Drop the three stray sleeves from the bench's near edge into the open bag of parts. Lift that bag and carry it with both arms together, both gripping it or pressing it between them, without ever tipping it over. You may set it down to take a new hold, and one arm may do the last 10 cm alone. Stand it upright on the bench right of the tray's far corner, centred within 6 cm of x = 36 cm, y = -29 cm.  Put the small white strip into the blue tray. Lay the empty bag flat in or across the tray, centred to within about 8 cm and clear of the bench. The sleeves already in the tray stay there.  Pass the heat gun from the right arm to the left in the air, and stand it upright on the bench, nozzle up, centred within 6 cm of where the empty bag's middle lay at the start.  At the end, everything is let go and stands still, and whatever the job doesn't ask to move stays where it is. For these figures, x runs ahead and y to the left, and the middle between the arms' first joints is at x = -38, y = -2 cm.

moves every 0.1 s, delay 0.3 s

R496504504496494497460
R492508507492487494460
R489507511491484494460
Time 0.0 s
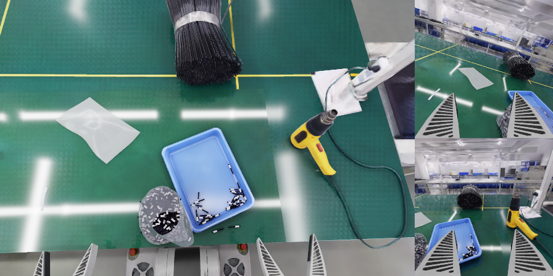C571 R554649239494534594600501506119e544611076 L428652233497537593594470515119e449610071

R489505512491484494460
R489504513491484493460
R489504513491484493479
R490504513491484493495
R492505513491484492500
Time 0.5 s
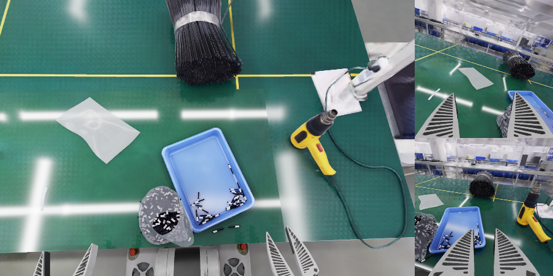C571 R551654241478550584596494528035e559628091 L428652233497537593594470515119e449610071

R493505514492484492500
R494505514492485492500
R496506512491485492500e579459560
R500507512491486490500e570451560
R500508513490484489500e557448561
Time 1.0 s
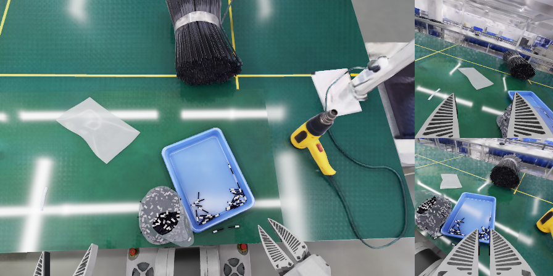C571 R544659246463566566583491556022e587638125 L428652233497537593594470515119e449610071

R501507515492484489500
R498506513493485490500
R497506511493485491500
R499503513494485490500e520443548
R500502515495485490500e509458549
